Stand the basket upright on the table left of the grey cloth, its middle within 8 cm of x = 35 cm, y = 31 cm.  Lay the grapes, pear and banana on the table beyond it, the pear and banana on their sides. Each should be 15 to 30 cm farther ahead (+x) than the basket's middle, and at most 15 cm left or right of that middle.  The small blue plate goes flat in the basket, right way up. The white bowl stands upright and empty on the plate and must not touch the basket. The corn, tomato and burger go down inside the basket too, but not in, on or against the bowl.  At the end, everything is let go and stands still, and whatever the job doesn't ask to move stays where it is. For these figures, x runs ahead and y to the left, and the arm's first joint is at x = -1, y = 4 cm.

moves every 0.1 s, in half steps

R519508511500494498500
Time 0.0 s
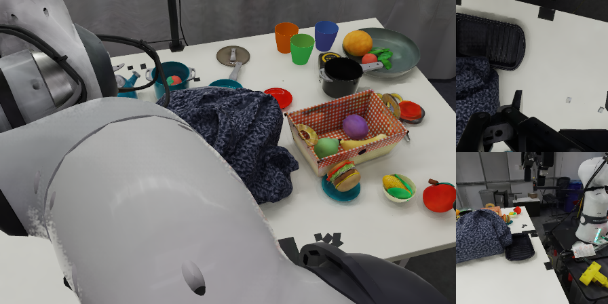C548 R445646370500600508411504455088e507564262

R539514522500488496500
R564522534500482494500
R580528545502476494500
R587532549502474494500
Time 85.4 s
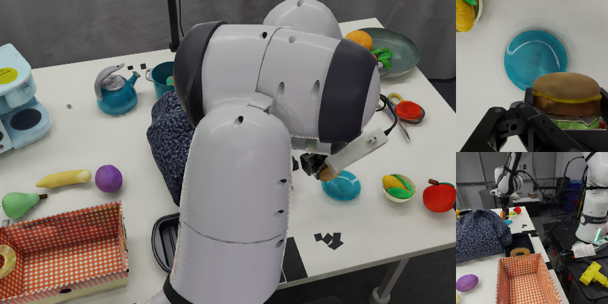C548 R559717432516598510414519453069e511577347

R419430437498506496490
R421430437498506496490
R421430439498504496490
R419430441498504496490
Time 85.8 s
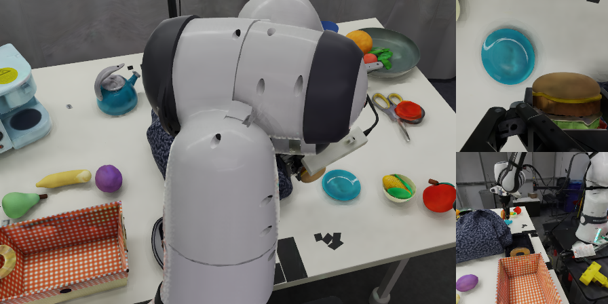C548 R547711426518598510413520455069e505570340

R419432441498504496490
R419432441498506496490
R421432439498506496490
R423432440498506496490
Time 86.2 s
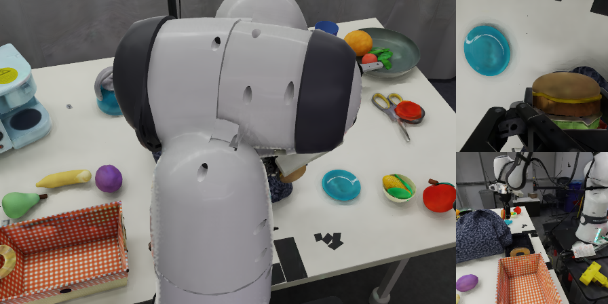C548 R534705421519598511412522457069e502565331

R425432440498506496490
R425432440498506496490
R427434440498506494490
R425434442498506494490
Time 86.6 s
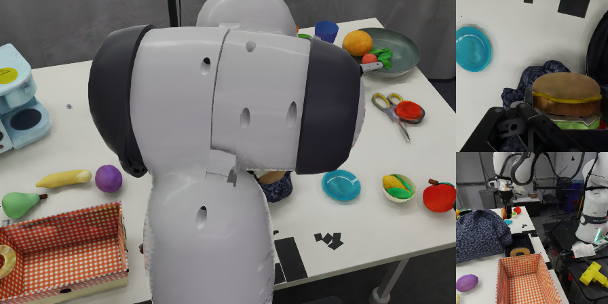C548 R522699415520597510412523459069e500560321

R425436442498506494490
R425438442500506494490
R425444442500506494490
R427448442500506494490
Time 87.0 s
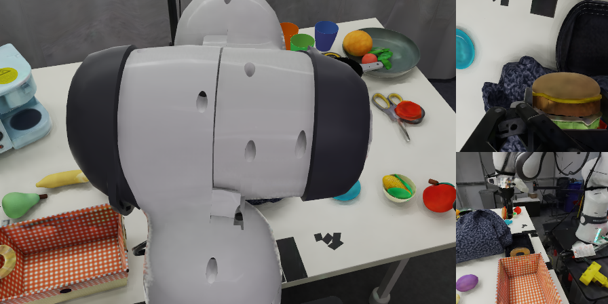C548 R509694410521597510411523461069e499558311

R427452442500506494490
R427456444500506492490
R427462444500506492490
R427466446501506490490
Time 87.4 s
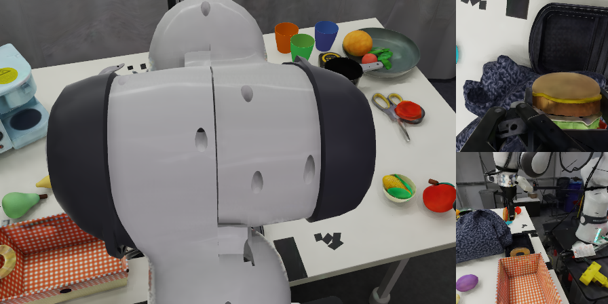C548 R495691404522597510410524464069e498557304

R429472446501506490490
R431476448501506490490
R431480448501506490490
R433482450500506492490
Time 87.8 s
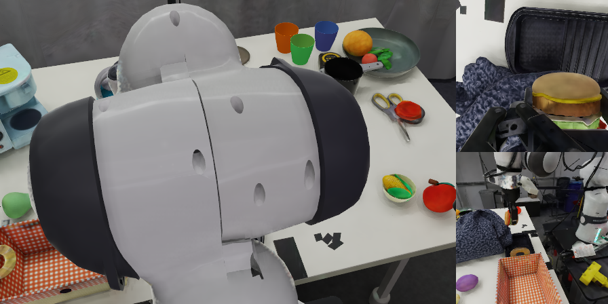C548 R482690398524597510410526465069e496556301

R431484450500506492490
R431484450500508492490
R429484450500508492490
R427484452500508492490
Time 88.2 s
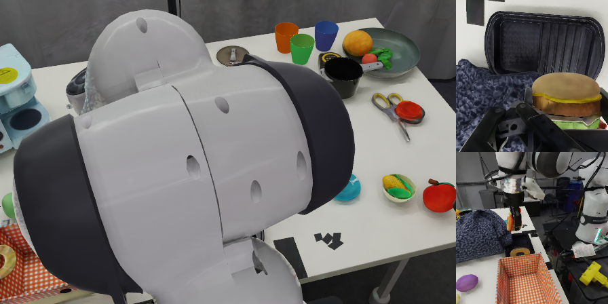C548 R470691391526596510410528467069e494556300

R427486452500508494490
R426486456500510494490
R426488458500510492490
R424490462500510492490
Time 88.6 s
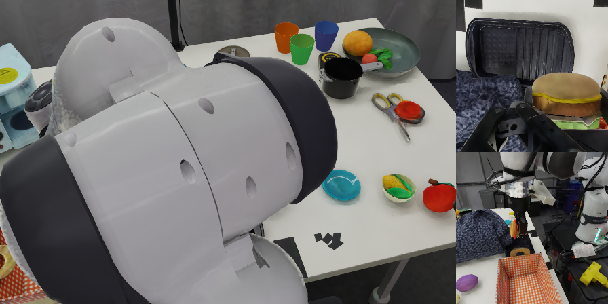C548 R457692384527596510409529470069e492556300

R422492464500510492490
R420496465498510492490
R420498465498508492490
R422500470498508492490
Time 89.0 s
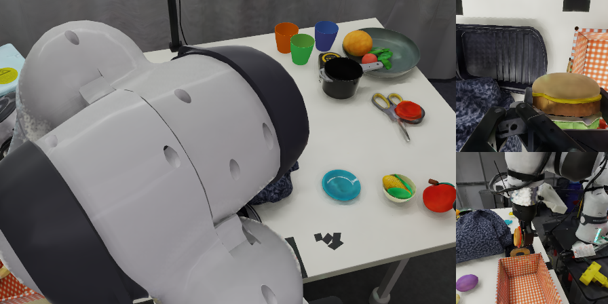C548 R444693378528595510409530472069e489557302

R445496479498508492490
R453496483498508492490
R461494486498508492490
R461494486498506492490
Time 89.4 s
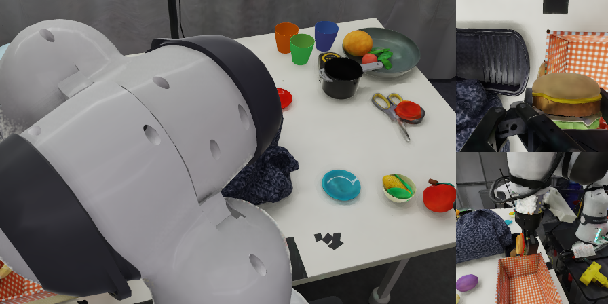C548 R436695375529595510409531474069e485558305

R465492486498506492490
R471492488498506492490
R478490491498506492490
R482490493498506494490
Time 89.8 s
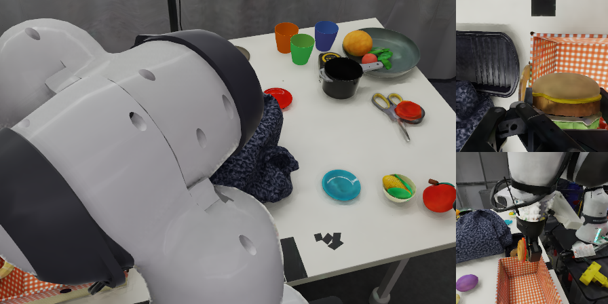C548 R431696373530595509409532474069e483558308

R484488493500506494490
R490486495500504494490
R490486493500504492490
R490486493500504492490
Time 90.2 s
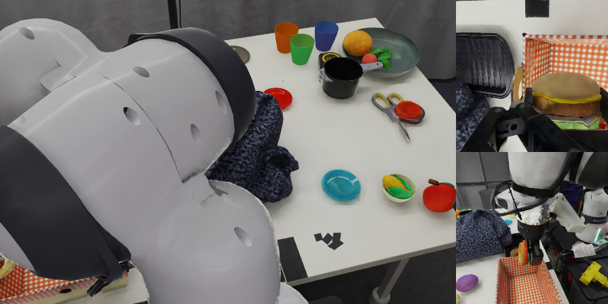C548 R429697372530595509408531475069e482559309

R492486496500504492490
R496484498500504492490
R500484500500504492490
R504482502500504492490
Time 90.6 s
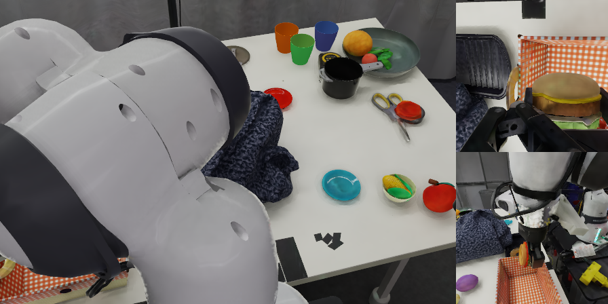C548 R427697371530595509408532475069e481559309

R504482502500504494490
R504482502500502494490
R504484502500502494490
R504488500
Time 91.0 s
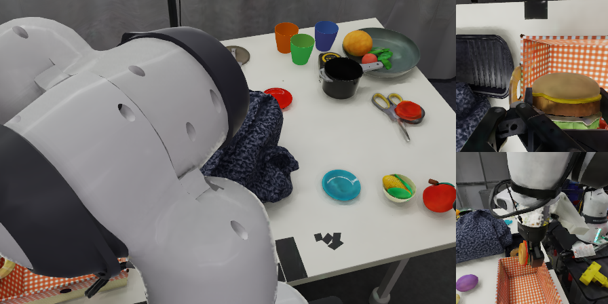C548 R427696372533594508409534476069e481559309

R504492500
R504498502
R506500502
R504500502
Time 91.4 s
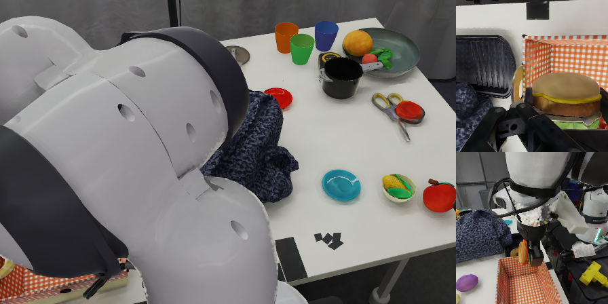C548 R428695372534594508409535477068e481559309

hold
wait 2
R504520498
R508542500
R512566501
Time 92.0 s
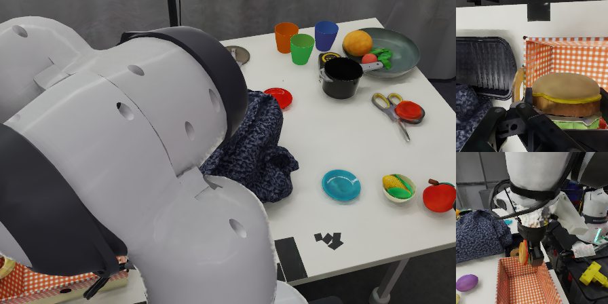C548 R429697371534594508409535477068e480560311

R514586505
R512598507
R510602507
R506598504
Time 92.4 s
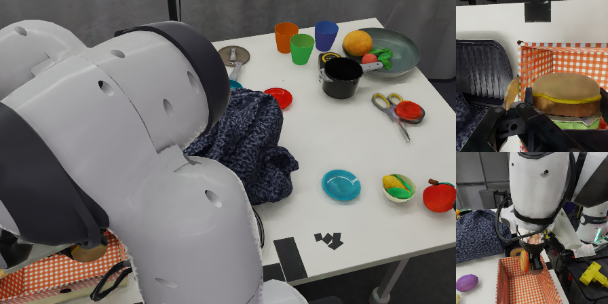C548 R431709372535593508410536477068e476562317

R504592504
R500584502
R498574502
R494560502
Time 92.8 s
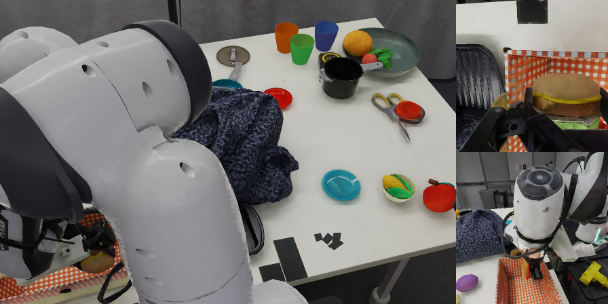C548 R433720371536593507410536477068e472566325

R492550502
R490542503
R488538505502498506490
R488532505502498506490
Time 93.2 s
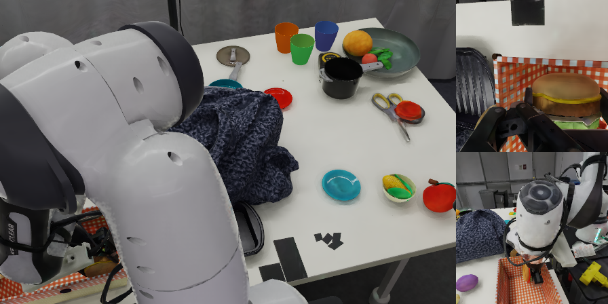C548 R434725371535593507410536477068e470568328

R488530505
R488530505
R488530503
R488528503
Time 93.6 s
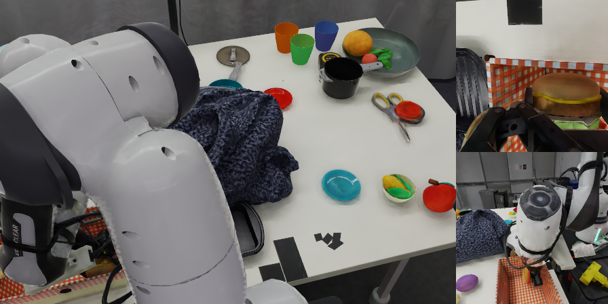C548 R434727371535593507410536477068e469570330

R488524503
R488518503
R488514503
R488512503
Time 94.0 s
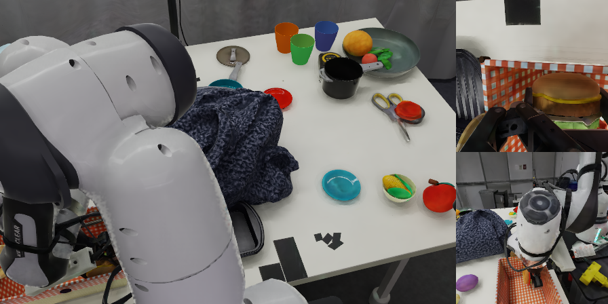C548 R434728371535593507410536477068e468571331

R488512503
R490512503
R492510502502500504514
R496508502502500502511
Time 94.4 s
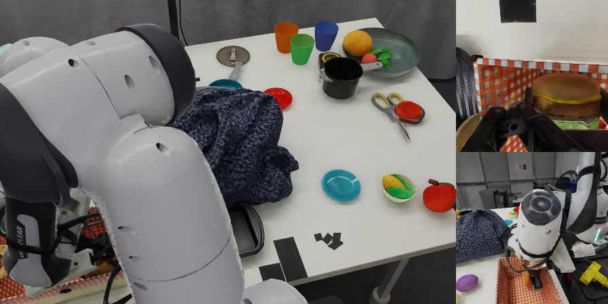C548 R433730372534594508409535477071e467571331

R498504502500500500511
R498500502500500500505
hold
hold
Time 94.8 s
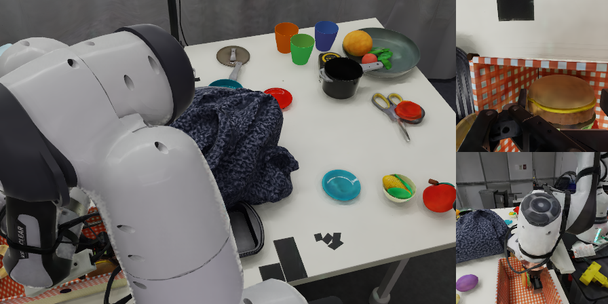C548 R432730372533594508409534477079e467571332

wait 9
R498480498
R494458496
R492438496
R492420494
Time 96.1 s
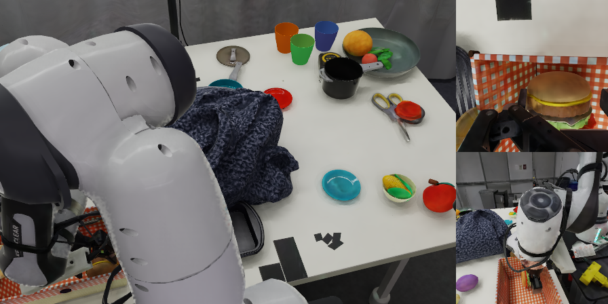C548 R430727372533594508409534478079e468570330

R494410494
R498408492
R505404490
R509402488
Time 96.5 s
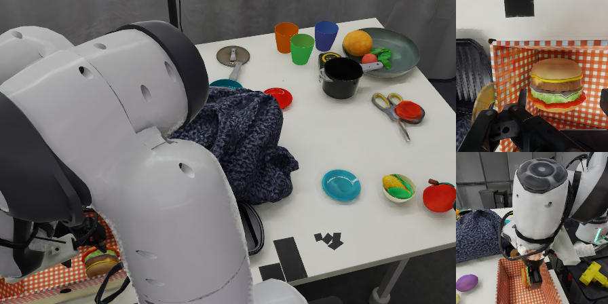C548 R427715372533594509409534478079e472565323

R534408496496504502500
R558414503496512504500
R584430511496520508492
R599444518497526512492
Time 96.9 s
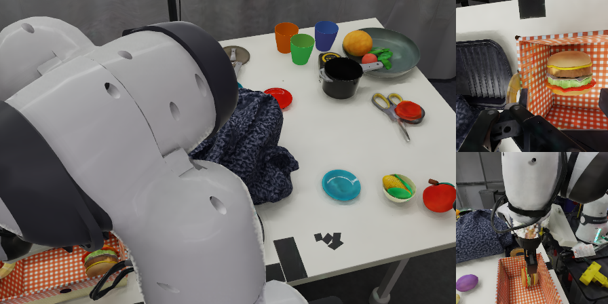C548 R432704375531595506406532485074e479561315

R607456518497528514490
R605462518497528516500
R599468520499528518493
R595470519499528518500
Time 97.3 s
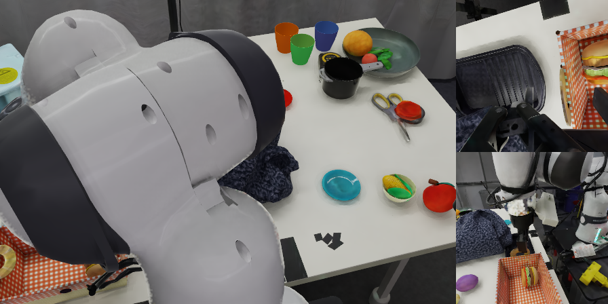C548 R447700379526596500404526501065e486558309

R593474521501530520491
R593476521503530520495
R593478521505530520491
R591480521507530518495
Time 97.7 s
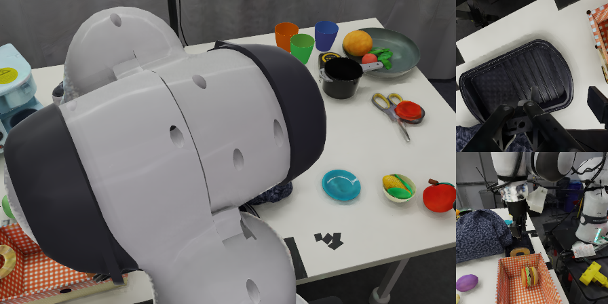C548 R461697384518598497403519518055e492557305

R591482521509530519492
R589484521509530519500
R591486521509530521492
R591486523507530520500
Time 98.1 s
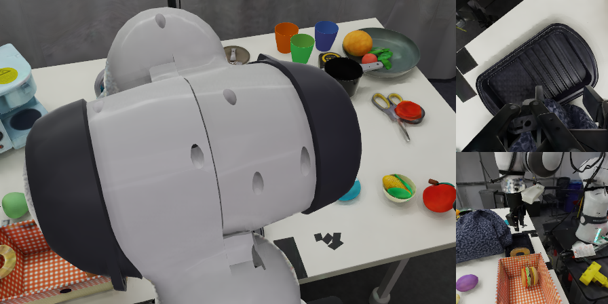C548 R474695389510599497407511535046e496556302

R591486523509534521491
R589486525509536521495
R587486525509536521491
R587488525509534519495
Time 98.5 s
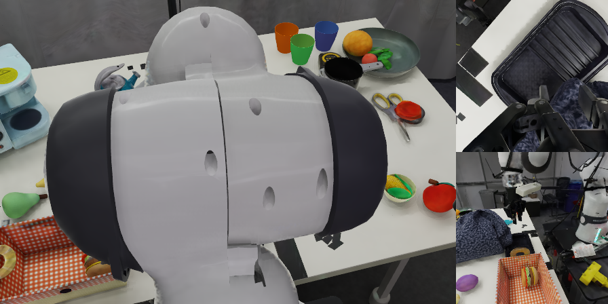C548 R488694393501600499415502553036e499556301

R589490525509528515494
R589492525509522513500
R589500525511520511500
R589508527512520509500
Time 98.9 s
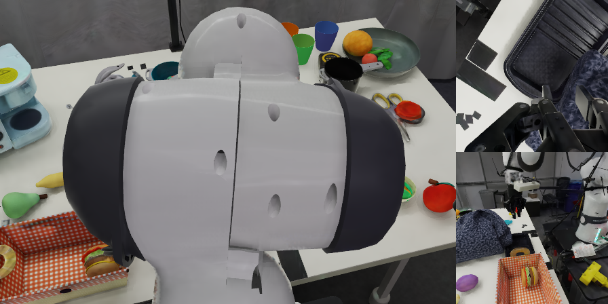C548 R501693397496600503423495564033e501557301

R591520529514526509500
R591528529516532509500
R594536529516532507500
R595538527516532505500
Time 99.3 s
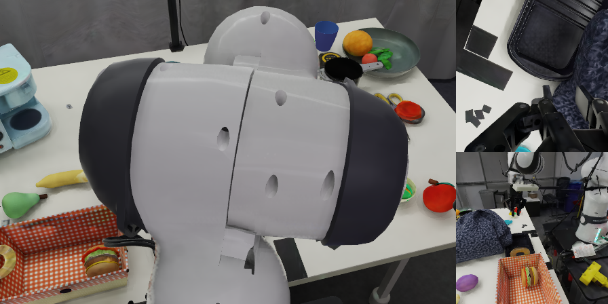C548 R513696401492599512436486575033e503557305

R597538525516530505500
R599538526514530505500
R601536528514530503500
R600536532514528503500
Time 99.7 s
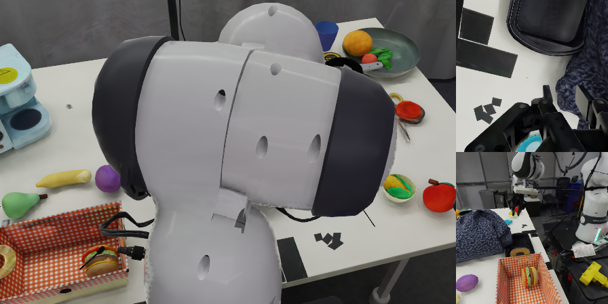C548 R526701404490597521451477584033e503558313

R600536534514528501500
R604538534514528501500
R606538532512528501500
R608540532512528501500
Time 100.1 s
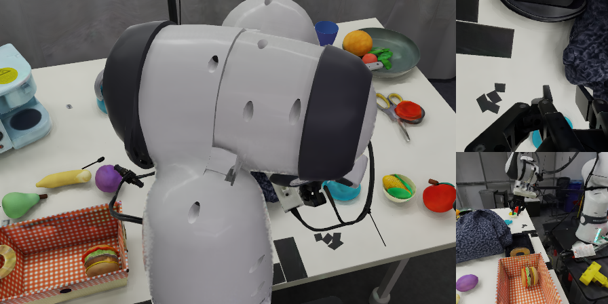C548 R539706408492595529466470589033e502562323

R606540534512528501500
R602540534512528503500
R600540534512528503500
R594540533514526505500
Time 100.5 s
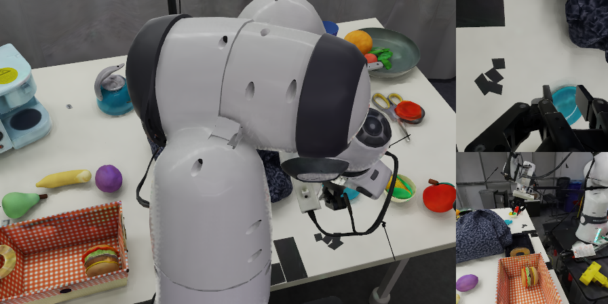C548 R554710411496593536481464591033e504566333

R569532528510518505500
R561530525510516505500
R553526525510514505500
R549522523510514505500
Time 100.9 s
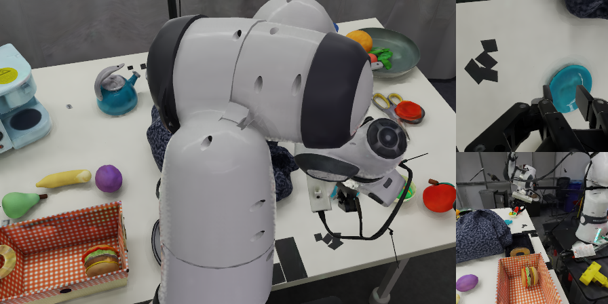C548 R562714414498592540492460591033e507570340

R545520519508512504500
R541518516508510502500
R533516514506508502500
R527514512506506502500
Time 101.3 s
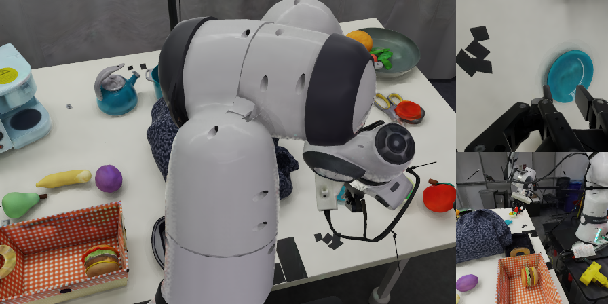C548 R568715416500591542498458591033e509573343

R526514509506504502500
R520512507506502502500
R520510507506502502500
R520510507506502502500
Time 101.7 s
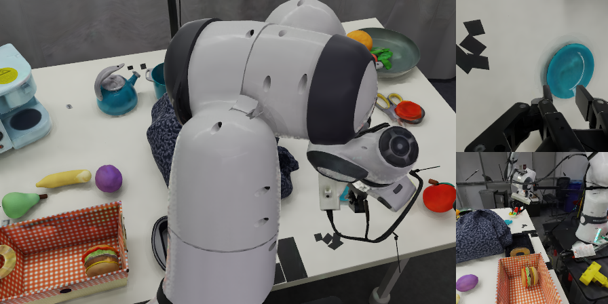C548 R570716417501590543500457590033e510574344

R518508507506502502500
R516508505
R512508505
R508506502
